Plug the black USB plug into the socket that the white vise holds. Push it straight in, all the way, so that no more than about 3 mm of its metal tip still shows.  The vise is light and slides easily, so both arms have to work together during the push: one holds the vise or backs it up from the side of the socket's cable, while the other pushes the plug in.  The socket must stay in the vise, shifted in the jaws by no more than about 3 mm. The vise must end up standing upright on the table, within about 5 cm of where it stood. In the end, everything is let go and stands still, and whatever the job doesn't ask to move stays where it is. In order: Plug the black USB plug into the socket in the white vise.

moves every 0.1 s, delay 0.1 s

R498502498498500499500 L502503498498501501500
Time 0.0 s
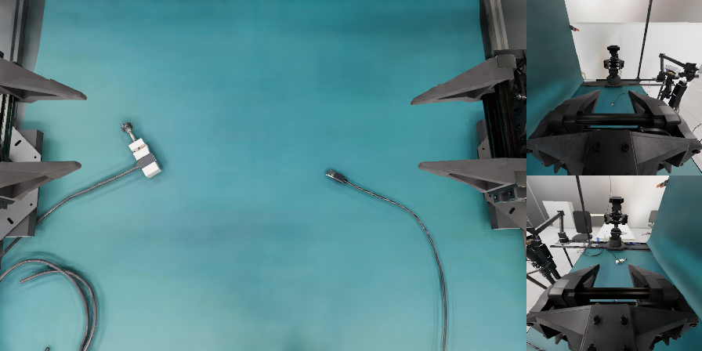C578 R541602280401508494494499600064 L456593278600495502502500400063

R495504496497499499500 L504506497496501502500
R490510491493498497500 L508517493492502504500
R485513486489498496500 L512526488489503506500
R483517485487499495493 L513533486487502509492
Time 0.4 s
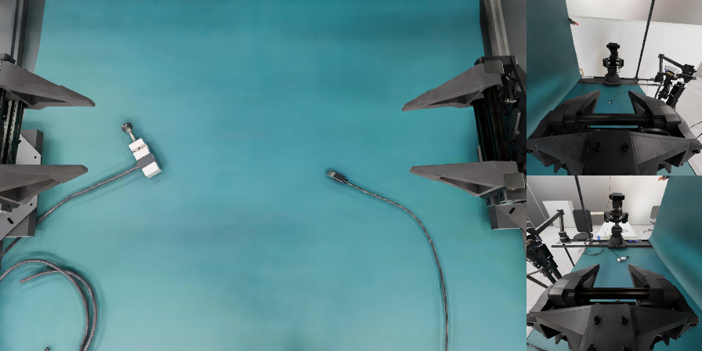C578 R539606279401512493494505600064 L458597277600498501500493400063

R482519485487500495493 L512537486486501511492
R487511490491500497500 L508528491490500508495
R488512492493502496500 L506529493491498508495
R487515492492503495500 L506534494492497509495
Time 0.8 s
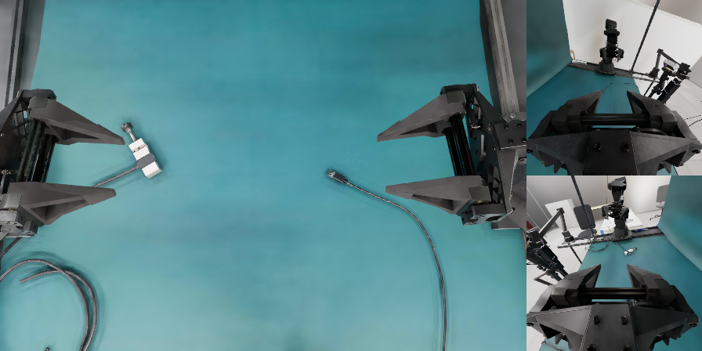C578 R534614275402518491495518598057 L461608273600509499501477403055

R488511491493502497500 L504530492493499508500
R489514493494504496493 L501532494495497509495
R489518494495505495493 L500536496495495511500
R490515494496504496500 L499532495496497510500
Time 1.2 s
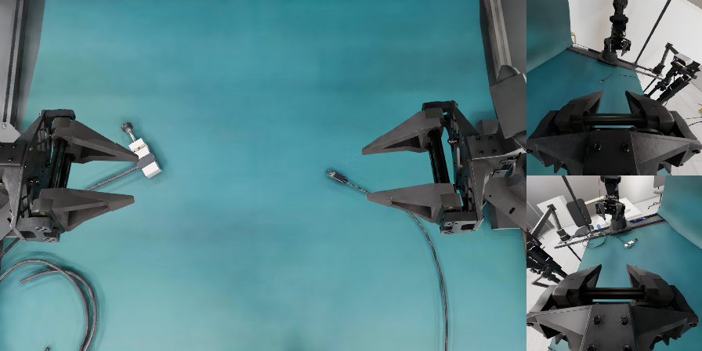C578 R531622273404526494501526596053 L462619271598521501508469405048

R492518495497505496500 L496533498497495510500
R493522497498507494500 L493536501498493511500
R495519496498506495500 L493532499500495509500
R497520497499507494493 L490533502501495510492
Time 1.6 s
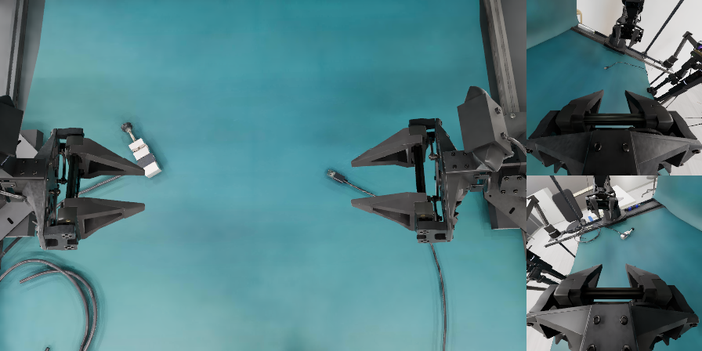C578 R529632272406534500511529595051 L461631270594533506518466408047

R498524499501508493493 L488535505502493511492
R499522499501506494495 L488532505503494510495
R502524501502507494495 L485531506505494510495
R504527503504509492500 L481532510507493511495
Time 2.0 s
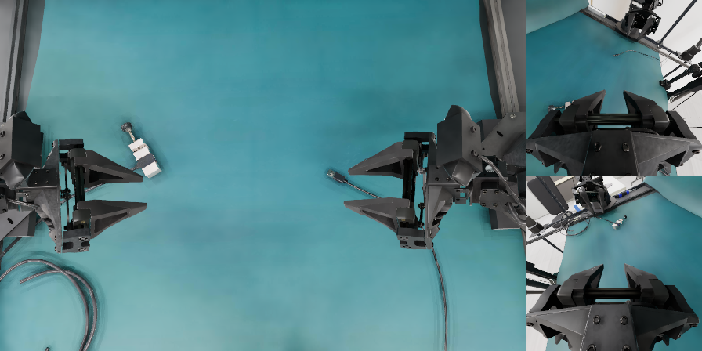C578 R530642273410544509523526594044 L457643272588545514530470409039

R503522501504507494500 L483527509507494510500
R506521502505507494500 L482524511507494509500
R508521505506508494500 L481522513508494508500
R509520504506507494500 L481520513508494508500
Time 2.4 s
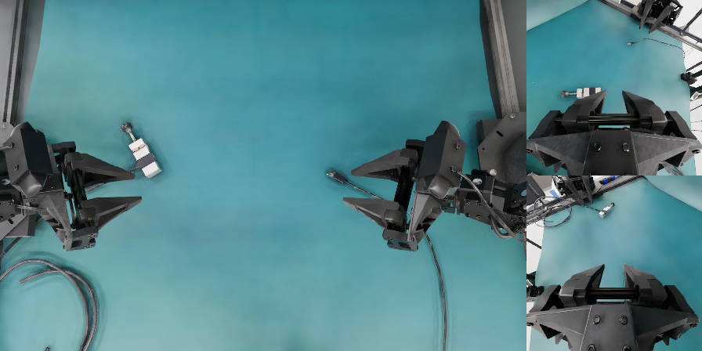C578 R533652275417552521535518592041 L452652275581554525541480411035

R504511501503504497500 L488512509506497505500
R504507501503503497494 L489509509506497504494
R504507502503503497494 L488508510506498504493
R505507501503503498500 L489507508506498504500
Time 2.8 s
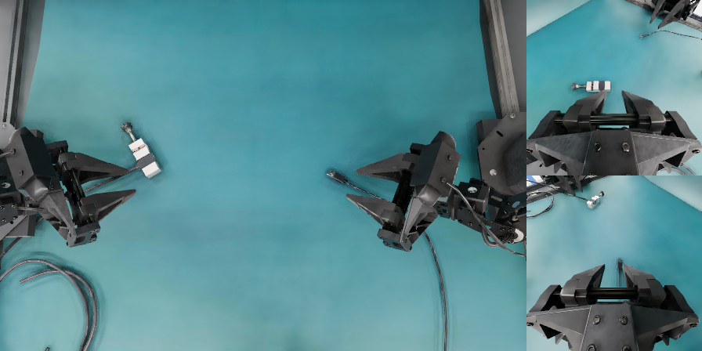C578 R536658277423556530542510590037 L448657278576557533547489412031

R504505500503502498500 L490507508505498504500
R503504500503501499500 L491506507505499503500
R502503500502501499500 L492505507505499503500
R502502500502501499500 L492504507504499503500
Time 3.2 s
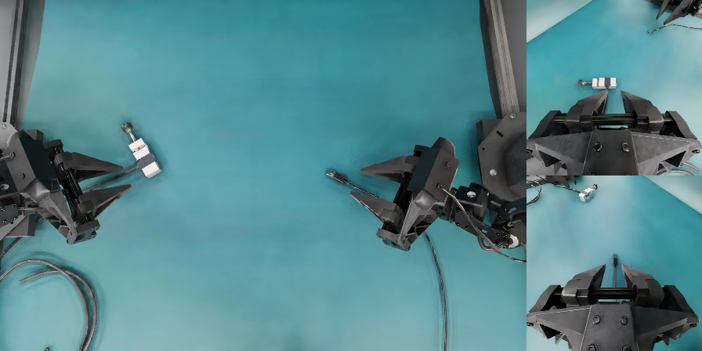C578 R538661278426557535545504589036 L445659280572558538550494413029

R502502500502502499500 L492504507504499503500
R502501500502501499500 L492503507504499502500
L494502505503500502500
R499498498 L496501503
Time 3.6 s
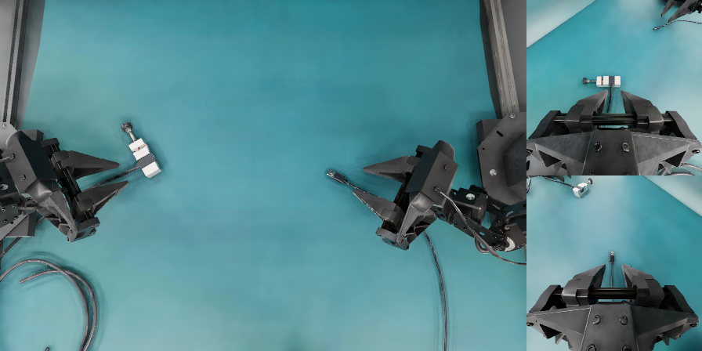C578 R539663279428558538547501588036 L443660281570558541552498414029

R498497497 L497501503
R498497497 L497500502
R498496497 L497500502
R498497497 L497501502
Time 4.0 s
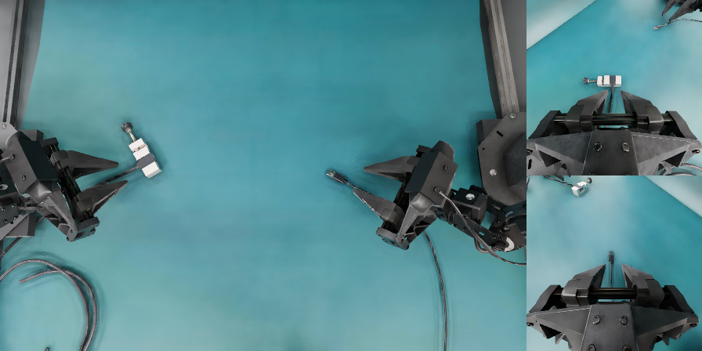C578 R540663280429559538548500588036 L443660282570559542552499415029

R498497497 L498500502
R498496497 L498500502
R497496497 L498500501
R498496497 L498500501
R497496497 L498500502
R497496497 L498500502
R498496497 L498500502
R497496497 L498500501
R497496497 L498500502
R497496497 L498500502
R498496497 L498500501
R498496497 L498500501
R498496497 L498500501
R498496498 L498500502
R498496498 L498500502
R498496498 L498500501
R498497498 L498500501
R498497498 L497501502
R498497498 L498500502
R498497498 L498500502
R499497498 L498500502
R497499500498500502500 L498500501
R495501502496500503500 L498500501
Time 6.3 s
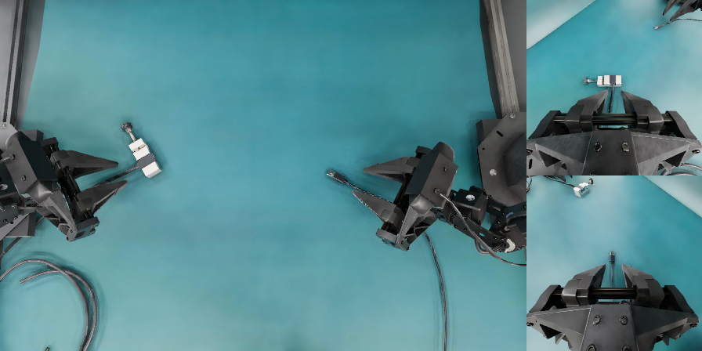C578 R539663279428558538547501589036 L443660282570559542552499414029

R494503504495500503500 L498500502
R497504506 L498500502
R499507507498501500500 L498500501
R499509507497501500500 L498500501
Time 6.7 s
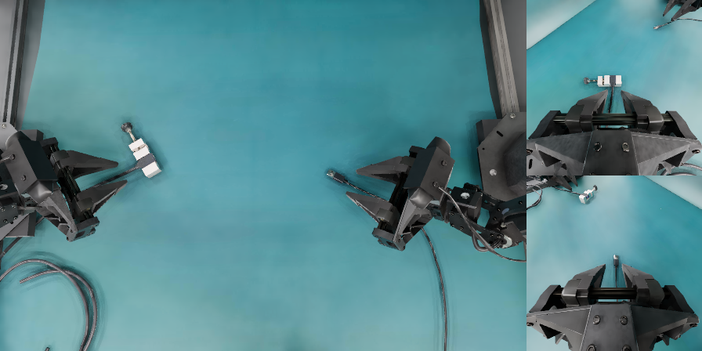C578 R536662278425556534546508589036 L443660282569559542552499414029

R498509509497501500500 L498500501
R499510509497500500500 L498500502
R499510509497500500500 L498500502
R500510509497500499500 L498500501
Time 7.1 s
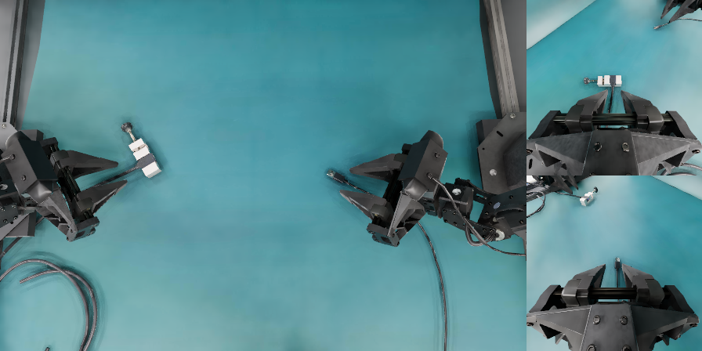C578 R534663279423555531545514588036 L443660282569559542552499414029

R502509508 L498500501
R503510507 L498500502
R503512506 L498500502
R503512507 L498500502
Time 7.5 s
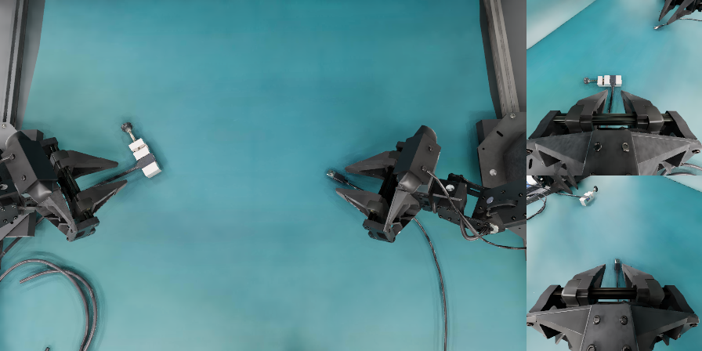C578 R532665280422556529545517588036 L443660282569559542552499414029

R502512507 L498500502
R500511507 L498500502
R500511507 L498500501
R499510506 L498500501
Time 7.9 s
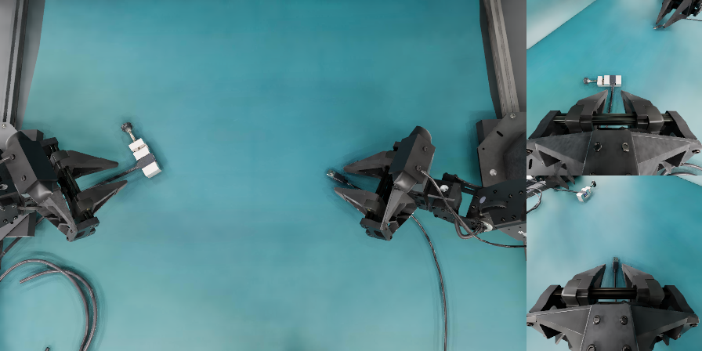C578 R532668281423557529545516588036 L443660282570559542552499414029

R499509505 L498500501
R499508505 L498500502
R499507505 L498500502
R500500500500500500500 L498500502
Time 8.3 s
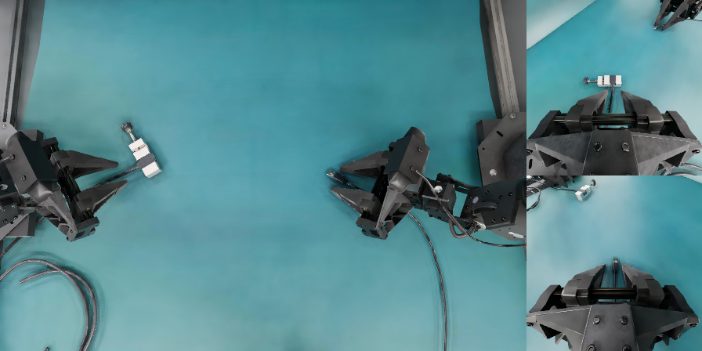C578 R531670281422556529544516588036 L443660282569559542552499414029

R500500500 L498500502
L498500502
L498500501
L498500501
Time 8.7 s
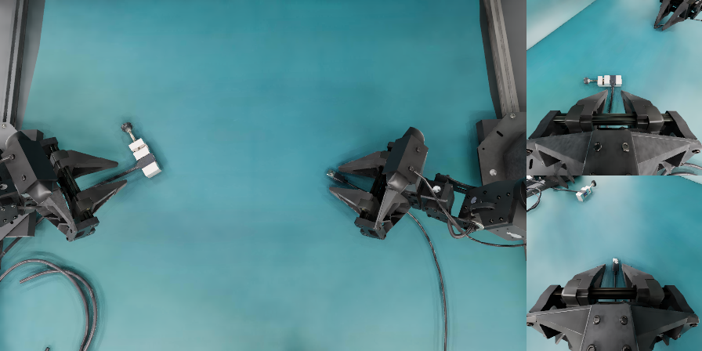C578 R531670281422556529544516588036 L443660282570559542552500414029

L498500501
R503502501500500500485
R504504501500500500485
R504503501500500500471 L499500501
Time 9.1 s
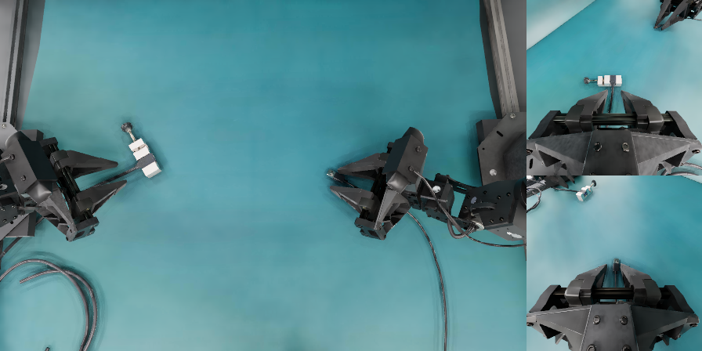C578 R531670281422556529544516588026 L443661282569559542552500414029

R504504502501500499478 L498500502
R505504502501500499488 L498500502
R505504502501500499488
R505504502501500499488
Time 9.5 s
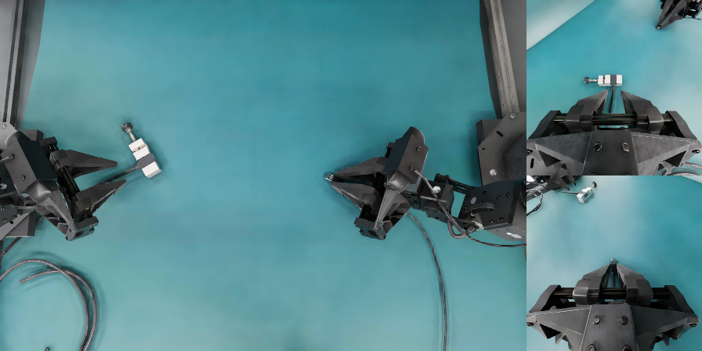C578 R530669281422555528544517588013 L442661282569559542552500414029

R504501503 L500500501
R502497503 L500501501
R497492505502496499490 L500504501
R492489505503492500490 L500506501
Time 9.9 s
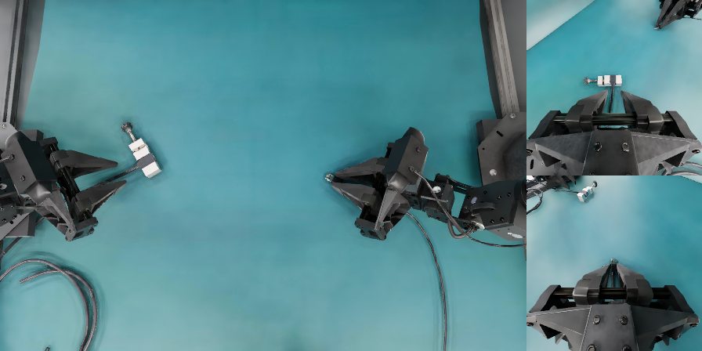C578 R530669281422556528543516589013 L443661282570559541551500414029

R486488509504490500490 L500508502
R483489510505488500490 L501509503
R479490509505487500490 L502510504
R474489508505487502490 L503510505
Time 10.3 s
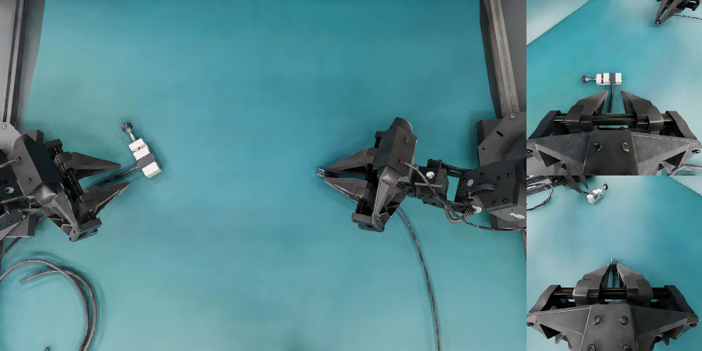C578 R526666283419556520531512594013 L443664282570559541550500414029

R472490509504488502490 L505510506
R470490509504488502490 L506509507
R470492509504488501490 L508507507
R470494509504489501490 L510506506
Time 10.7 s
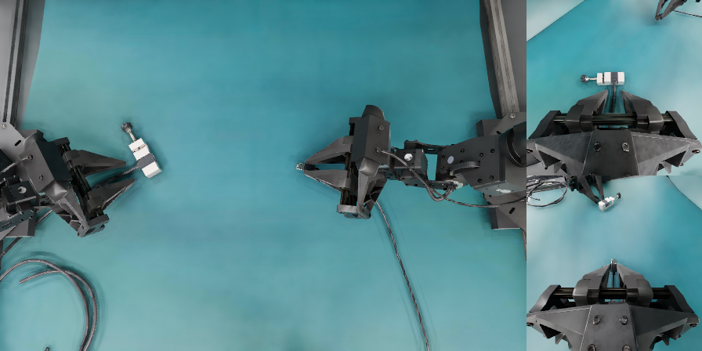C578 R516663285416554509515507599013 L444667284569559541550501414029

R470497510504489500490 L511504506
R470498510504489500490 L511502506
R469499510504490500490 L509500505
R469499511504490500490 L506500504
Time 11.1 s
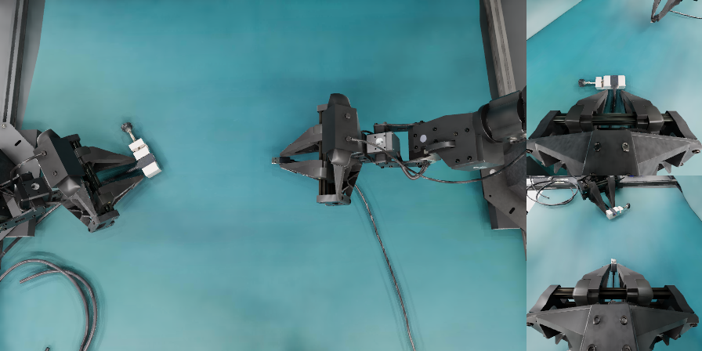C578 R506661287415553500501502600013 L447669286569559541550502414029

R470499510504490500490 L504500502
R470499511504491501490 L503499501
R471500510503491501490 L502499501
R471500509503491501490
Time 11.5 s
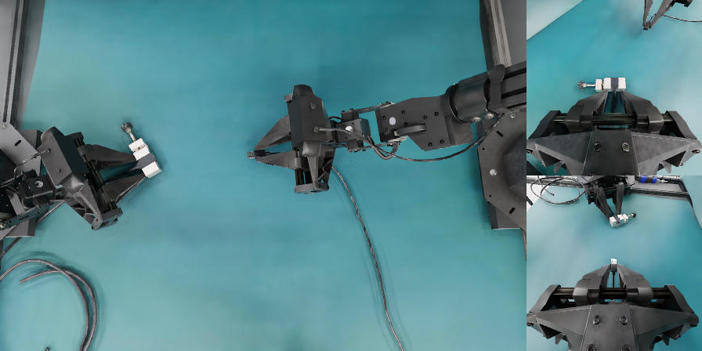C578 R496661290416554492488498599013 L448669286569559541550501414029

R472499510504491501490
R472500509504491500490
R472499508503491501490
R473499509503491501490
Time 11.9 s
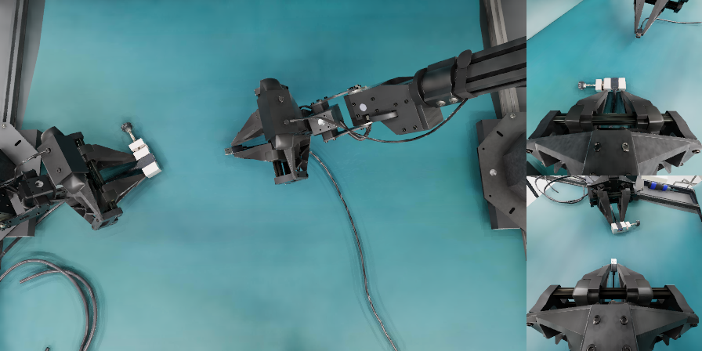C578 R487661292418554484477494597013 L448669286569559542551501414029

R473499509503491501490
R474500508504491501490
R474499508504491501490
R474498507504490501490
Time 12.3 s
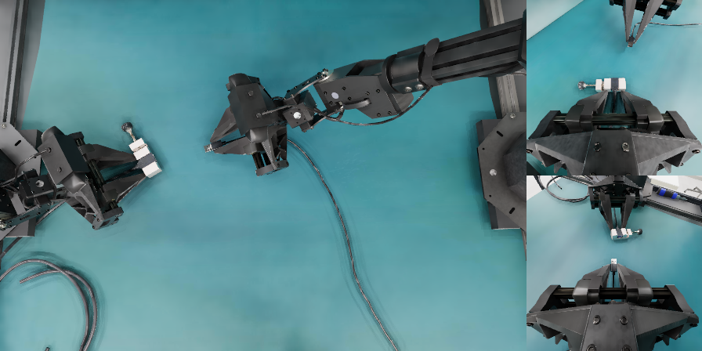C578 R478662293420555476466490593013 L448669287569559542551501414029

R474499506504489502490
R475499507504490502490
R482497506502493502490
R485498505501496501490
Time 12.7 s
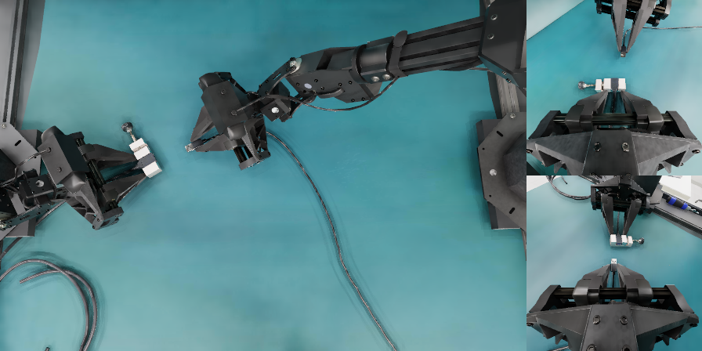C578 R470663294423556469454486588013 L448669286569559542551501414029

R485497504501497501490
R485497504501497501490
R487497504
R490496504500499502490
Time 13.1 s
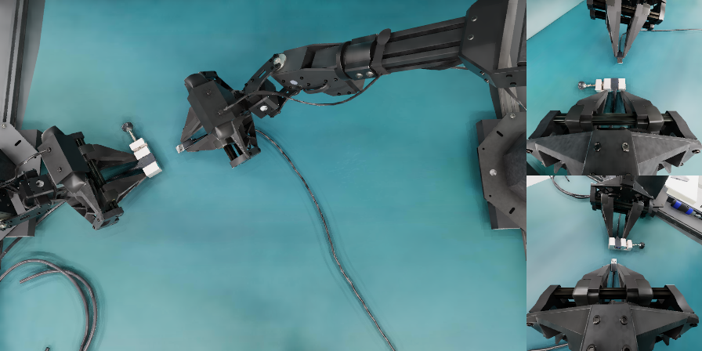C578 R467664294426557466449485585013 L448669286569559542551501414029

R490496503
R490496502
R488496501
R490496501
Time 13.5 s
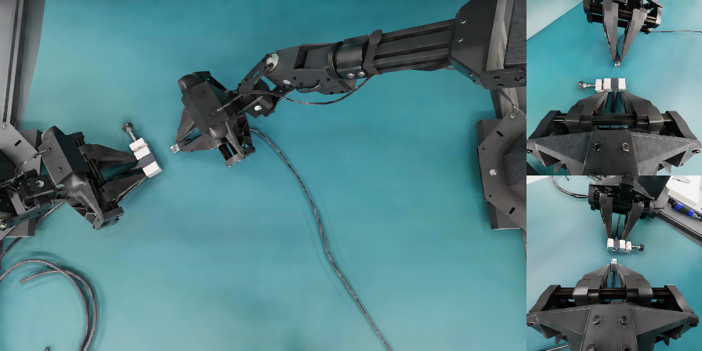C578 R464665294426557465448484584013 L448669286569559542551501414029

R493495501
R495494500
R495494500
R495494500
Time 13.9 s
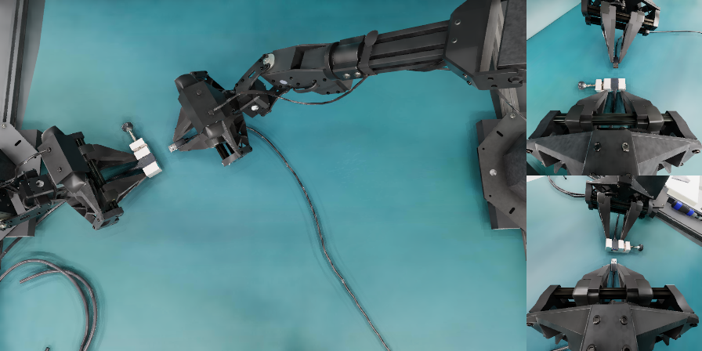C578 R463666295425557465449484584013 L448669286569559542551501414029

R495493500
R496494500
R496494500
R496494500
R497495500
R497495500
R497495500
R497495500
R497495500
R497495500
R498496500
R499497499
R499497499
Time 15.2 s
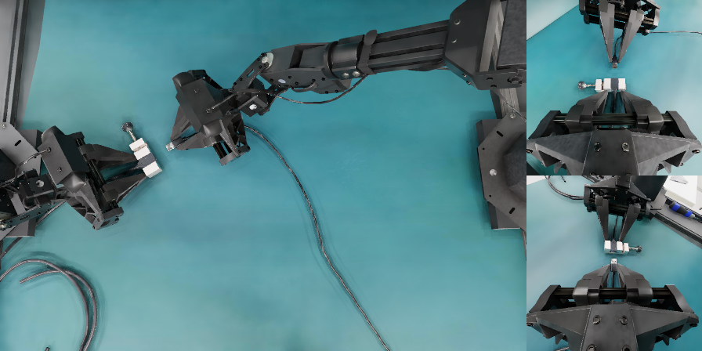C578 R463665295425556465449484585013 L448669286569559542551501414029

R499497499
R499497499
R499497500
R499498500
R499498500
R499498500
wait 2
R495501497500499500490
R486506492500497500490
R485511489500497499490
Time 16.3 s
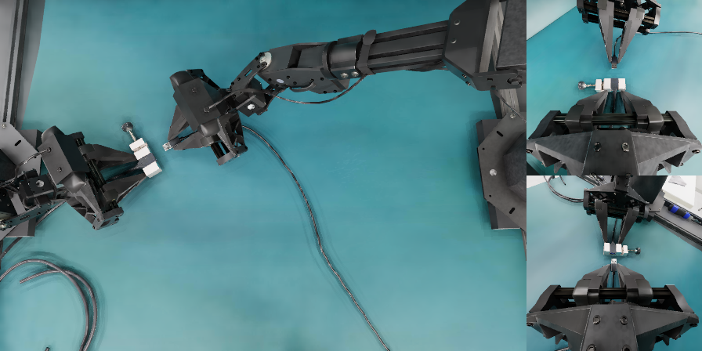C578 R461664294424555465449484584013 L448669286569559542551501414029

R492511492
R497507496
R500505500
R501505502
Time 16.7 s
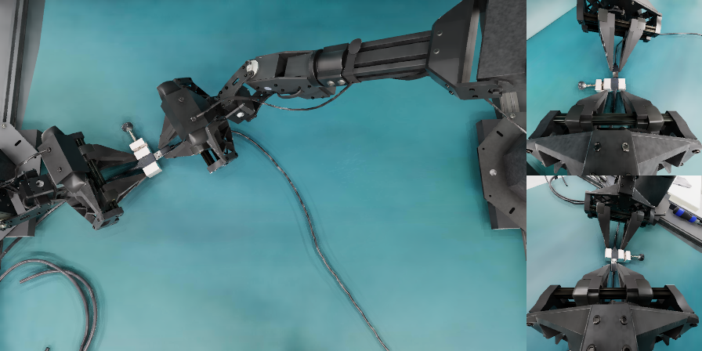C578 R457665291426556463447484583013 L448669286569559542551501414029

R501505502
R501506502
R501505502
R501505502
R501505502
R501505502
R501505502
R501506502
R501503502
R501503502
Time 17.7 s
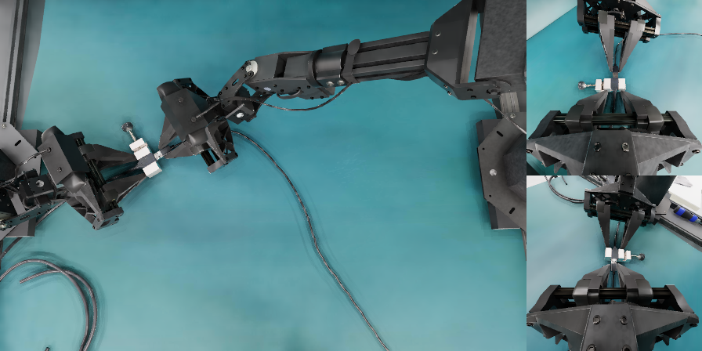C578 R457666291426556463447484583013 L448669286569559542551501414029

R501502502
R501503502
R501502502
R501502502
R501502502
R501503502
R501502502
R501503501
R501503501
R501503501
R501502501
R501502501
R501503502
R501503501
R500503501
R499502500
R498501500
R497501499
R498501499
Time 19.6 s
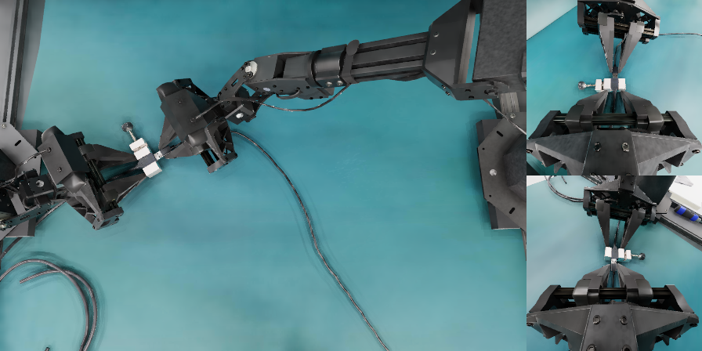C578 R457667292426556463447484583013 L448669286569559542551501414029

R498502498
R498502497
R498502496
R497501496
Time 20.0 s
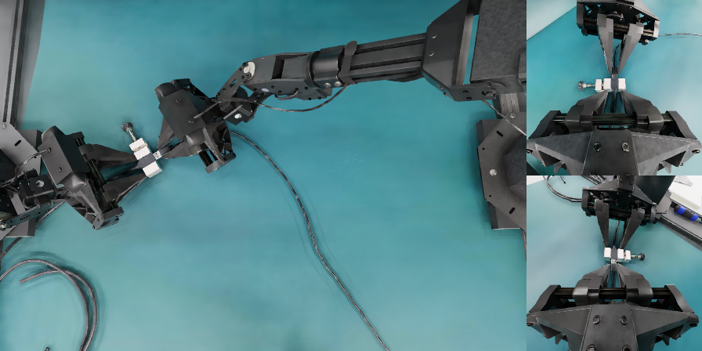C578 R457667292426556464447484583013 L448669286569559542551501414029

R497503496
R498502495
R499503496
R499502495
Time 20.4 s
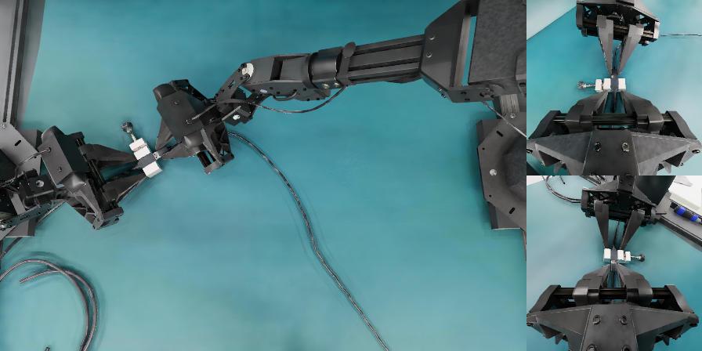C578 R456667291426556464447484583013 L448669286569559542551501414029

R500502496
R500502496
R500502496
R499502496
R499503495
R500502496
R499502495
R497501493
R496501492
R495500491
R496501491
R495500489
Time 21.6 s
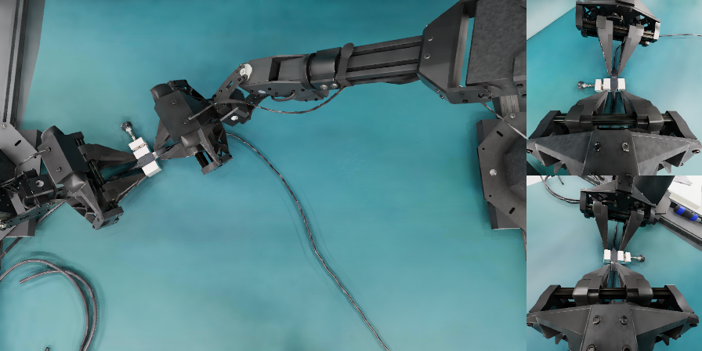C578 R455667291426556464448484584013 L448669287569559542551501414029

R495501492
R494501490
R500500500500500500490
R500500500
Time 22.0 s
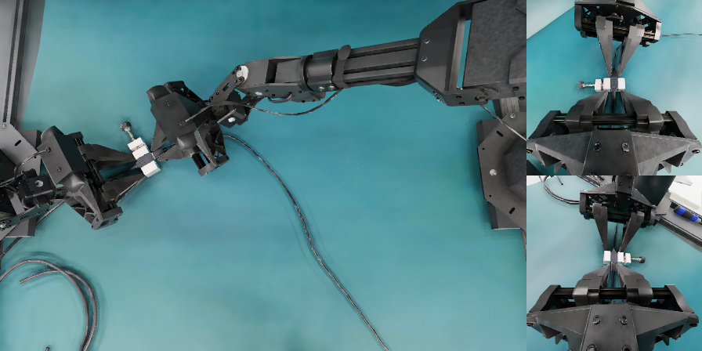C578 R454667291426556464448484584013 L448669287569559542551501414029

R501500498
R501500498
R503501500
R506501501
R506501502500500499514
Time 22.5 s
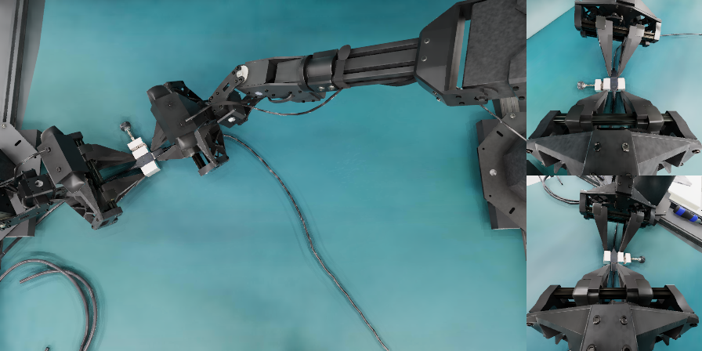C578 R454667291425556464448484584013 L448669287569559542551501414029

R505500501500500499514 L502499499
R505501501501500499511
R503499502
R503497501
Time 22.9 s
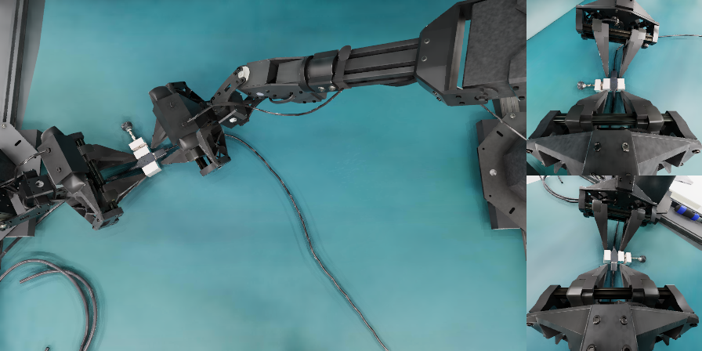C578 R455668291426557464448484584026 L448669286570559542551501414029

R503496501
R503496501
R504494502 L497499500
R505492503 L496498498
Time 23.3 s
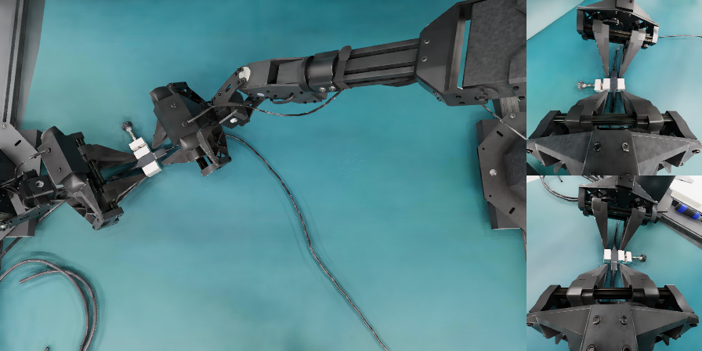C578 R455668291426557465448485584026 L448669286569559542551501414029

R510488506500500501506 L492492494
R512480509500499501506 L489488492
R514471513500500502508 L486484492500500501505
R514466516501501502505 L485482495500500501505
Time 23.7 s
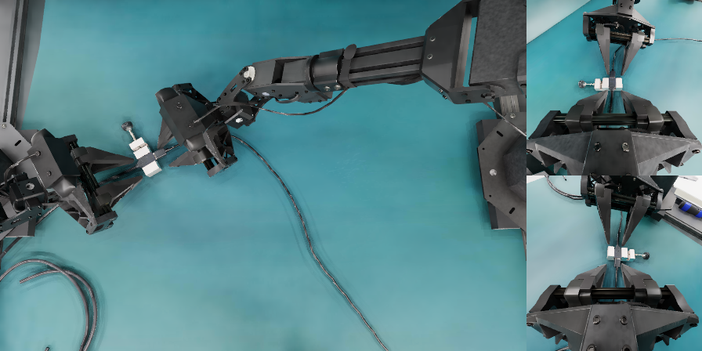C578 R458668291427558463447486583032 L447665284570558542551500414029

R515466516500501502507 L486481495500500501508
R515466513500500501505 L487481496500499501506
R515469512500500501506 L488484496499499501507
R514471512 L489485497500499501505
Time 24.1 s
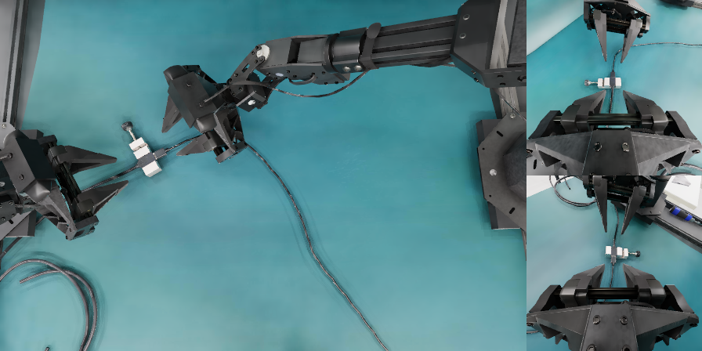C578 R462659294427557463447486584040 L443658282570558542551500414039

R511478510 L492489498
R509483508 L494493498
R506487506 L497497498
R504489505 L499500498
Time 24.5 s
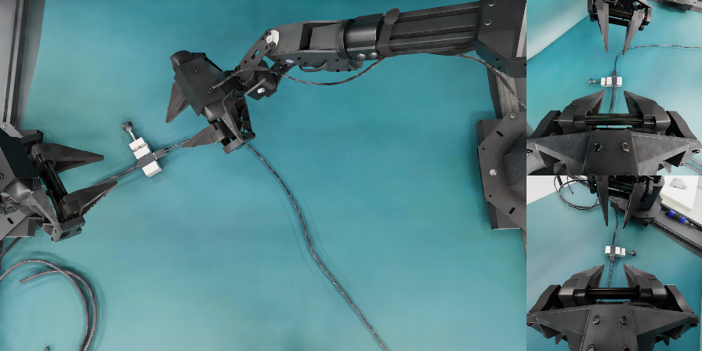C578 R465655296427557463447485583042 L440654282569558543553500415042

R504491505
R503491505
R502493504
R502495503
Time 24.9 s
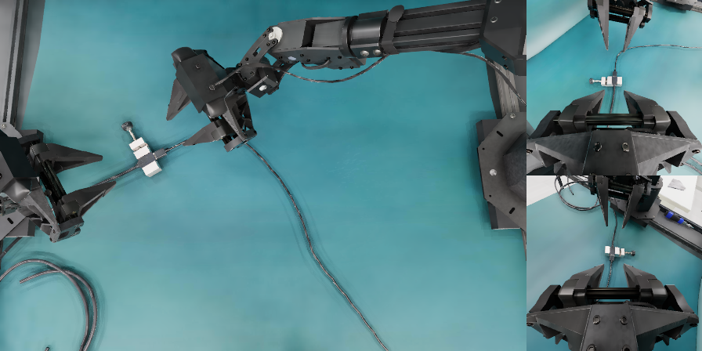C578 R465653297426557463447485583042 L440654282569558543553500415042

R502495503
R502495503
R502495503
R502495503
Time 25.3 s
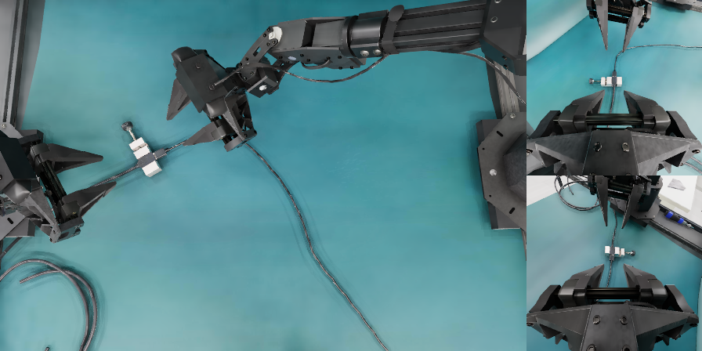C578 R466653297426557463447485583042 L440654281569558543552501415042

R501496502
R501498501
hold
hold
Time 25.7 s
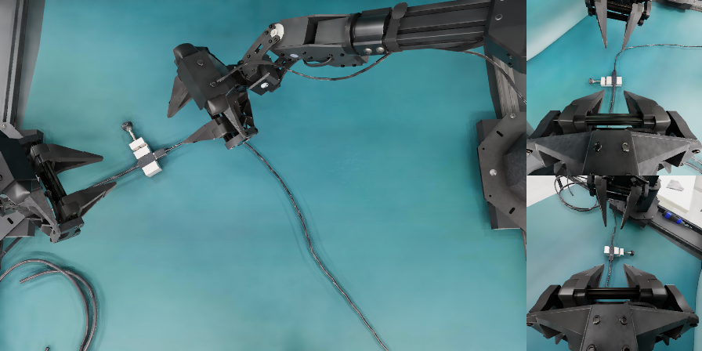C578 R466652297426557463447485584042 L440654281569558543552501415042

hold
hold
hold
hold
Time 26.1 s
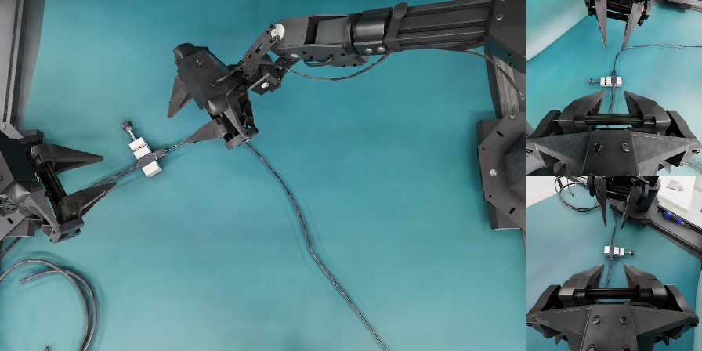C578 R466652297426557463447485584042 L440654281569558543552501415042

hold
hold
hold
hold
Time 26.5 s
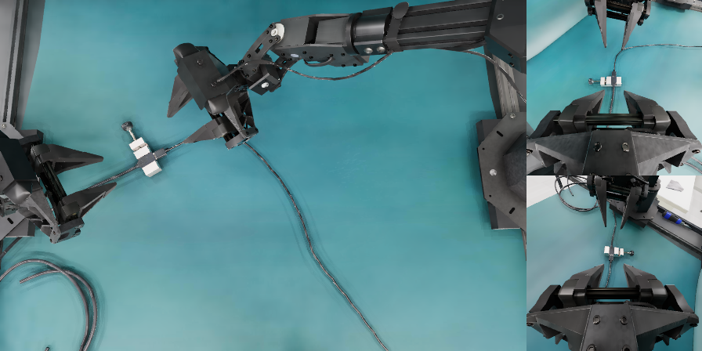C578 R466652297426556463447485584042 L440654281569558542552501414042

hold
hold
hold
hold
